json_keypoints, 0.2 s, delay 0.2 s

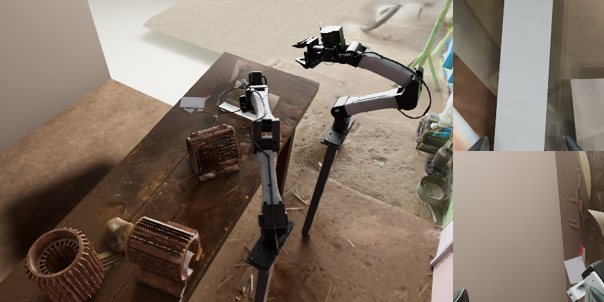R 256 -343 290, 91 -22 -36, -36 6 -93, 60. L 405 -222 17, 44 -40 -80, -67 -74 -1, 37. Camera -186 859 1093, 37 -56 -75, -84 -54 -1
{"right": {"points": [147.6, -317.6, 332.9, 270.7, -345.7, 326.6, 242.2, -341.3, 252.5]}, "left": {"points": [352.0, -174.4, 113.3, 386.1, -243.2, 16.8, 424.6, -200.6, 17.1]}}

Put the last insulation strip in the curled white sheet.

{"right": {"points": [147.6, -317.5, 332.8, 270.8, -345.4, 326.7, 242.2, -341.0, 252.2]}, "left": {"points": [348.6, -170.8, 132.3, 382.5, -240.1, 35.9, 421.3, -197.3, 36.1]}}
